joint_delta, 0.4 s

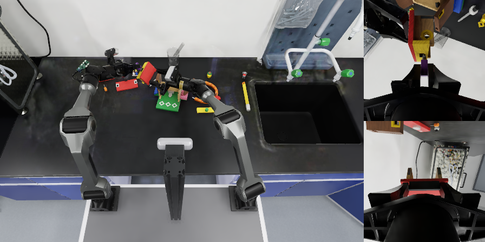R joints 23 138 -109 -72 -48 55, 520 91 215, 38 92 -9, -92 37 -12, 58. L joints 4 115 -96 -68 48 45, 540 179 263, 63 -65 -43, 36 73 -58, 11. Camera -199 -12 1038, 50 -2 -87, -1 -100 2

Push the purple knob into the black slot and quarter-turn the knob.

R500500500500500500459 L497492507502507497489
